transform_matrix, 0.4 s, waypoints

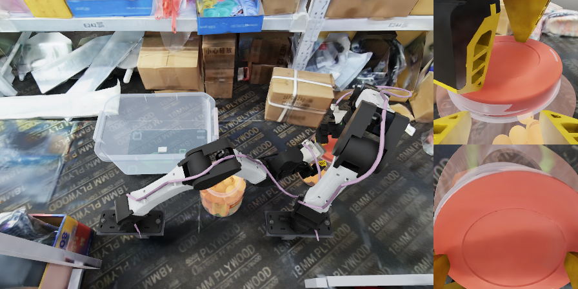R 264 -423 229, -2 1 -100, -2 -100 -1, 93. L 231 -362 202, 44 -87 -22, -89 -45 0, 55. Camera -197 -12 1011, 50 1 -86, 1 -100 0
right matrix: 0.999 -0.024 -0.021 0.264 -0.024 -1.000 0.010 -0.423 -0.021 -0.009 -1.000 0.229; gripper: 0.093
left matrix: 0.098 -0.891 0.443 0.231 -0.197 -0.454 -0.869 -0.362 0.976 -0.002 -0.220 0.202; gripper: 0.055

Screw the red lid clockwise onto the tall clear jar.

right matrix: 0.999 -0.025 -0.047 0.260 -0.024 -0.999 0.027 -0.423 -0.048 -0.026 -0.999 0.218; gripper: 0.094
left matrix: 0.117 -0.892 0.437 0.229 -0.251 -0.452 -0.856 -0.358 0.961 -0.010 -0.276 0.179; gripper: 0.056
